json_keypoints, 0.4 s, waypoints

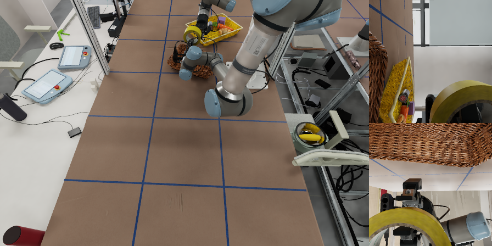R 329 -97 231, 12 98 -18, -99 12 0, 22. L 379 -95 185, -11 -99 0, 0 0 100, 39. Camera 384 1102 988, 2 -57 -82, -100 -3 -1
{"right": {"points": [313.9, -214.3, 252.0, 349.7, -99.8, 231.0, 307.5, -94.5, 230.9]}, "left": {"points": [392.9, 23.8, 184.4, 379.2, -95.4, 214.1, 379.2, -95.5, 154.9]}}

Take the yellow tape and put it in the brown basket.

{"right": {"points": [314.4, -213.7, 252.4, 339.1, -97.8, 231.0, 319.2, -95.3, 230.9]}, "left": {"points": [393.1, 21.7, 183.8, 378.9, -97.4, 194.3, 379.0, -97.5, 174.0]}}
